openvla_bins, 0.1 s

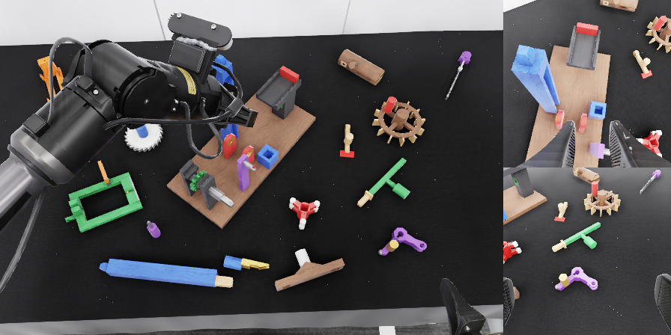R 287 142 502, -11 -55 83, 99 -9 7, 101. L -34 -89 576, 38 -6 92, 86 38 -33, 25. Camera 704, -2 -47 -88

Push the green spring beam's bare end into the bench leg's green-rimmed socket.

128 128 128 128 128 128 255 137 129 133 127 128 131 61
